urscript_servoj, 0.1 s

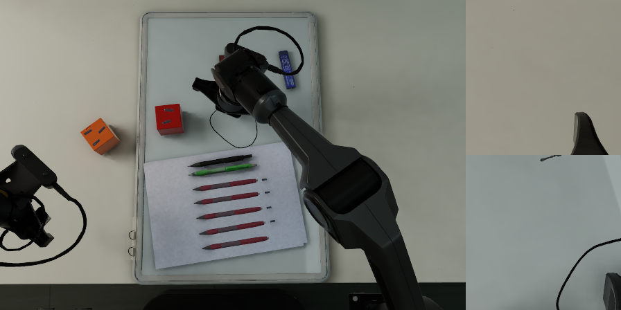R joints 34 145 -118 -3 67 59, 425 -36 40, 2 1 -100, -43 -90 -2, 2. L joints 9 85 -40 -5 50 54, 223 324 124, -1 -1 -100, -69 -73 1, 40. Camera 164 -17 865, 19 -2 -98, -4 -100 1
servoj([0.5944, 2.5224, -2.0515, -0.0507, 1.1606, 1.0250]) # right
rq_move(249) # right
servoj([0.1636, 1.4760, -0.7013, -0.0889, 0.8699, 0.9471]) # left
rq_move(152) # left

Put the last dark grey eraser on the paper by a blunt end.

servoj([0.6096, 2.4263, -1.9175, -0.0543, 1.1355, 0.8419]) # right
rq_move(255) # right
rq_move(154) # left
